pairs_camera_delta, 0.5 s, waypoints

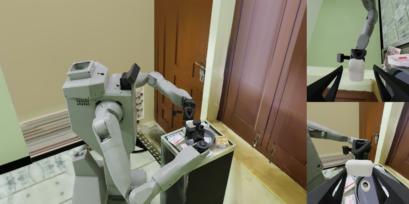R 232 140 1808, -18 -56 81, 98 -11 14, 61. L 214 125 1834, -13 54 -83, -5 83 55, 78. Base. Head -6 47. Camera 1309, 0 -83 -56

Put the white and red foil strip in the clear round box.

R: position x=-1 y=+75 z=-22 rotation rx=-26.9 ry=-1.8 rz=-15.5 grip=-4 | L: position x=-13 y=+8 z=+34 rotation rx=+29.1 ry=-13.9 rz=-4.6 grip=+1 | base forward=+0 left=+0 turn_left=+0.0 | head pan=+0.0 tilt=+0.1
